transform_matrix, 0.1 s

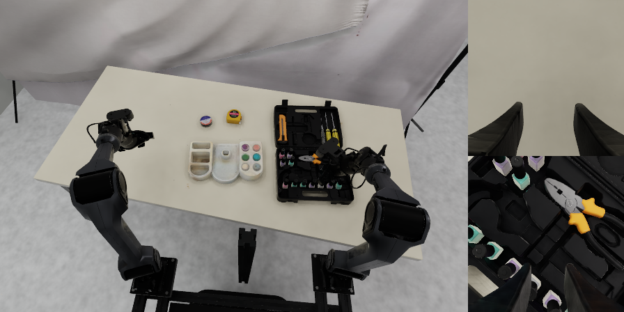R 324 -294 100, 37 21 -90, 60 -80 5, 26. L 415 386 136, 36 9 -93, 24 -97 0, 39. Camera -132 15 962, 51 1 -86, 0 -100 -2
right matrix: 0.713 0.596 0.369 0.324 0.560 -0.801 0.213 -0.294 0.422 0.054 -0.905 0.100; gripper: 0.026
left matrix: 0.901 0.243 0.361 0.415 0.224 -0.970 0.093 0.386 0.373 -0.003 -0.928 0.136; gripper: 0.039

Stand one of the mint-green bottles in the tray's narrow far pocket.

right matrix: 0.687 0.610 0.394 0.312 0.560 -0.791 0.248 -0.321 0.463 0.050 -0.885 0.101; gripper: 0.025
left matrix: 0.900 0.243 0.361 0.415 0.223 -0.970 0.095 0.386 0.373 -0.005 -0.928 0.136; gripper: 0.040
